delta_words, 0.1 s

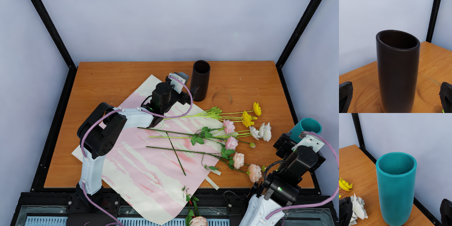R 437 722 328, 62 31 72, 76 -1 -65, 88. L 65 769 632, 63 13 77, 77 0 -63, 88. Camera 959, -1 85 53, 100 2 0

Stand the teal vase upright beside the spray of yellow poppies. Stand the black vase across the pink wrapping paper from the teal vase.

R right 8 down 8 away 10 tipaway 2 tipright 2 open 1 L right 10 down 2 away 10 tipaway 0
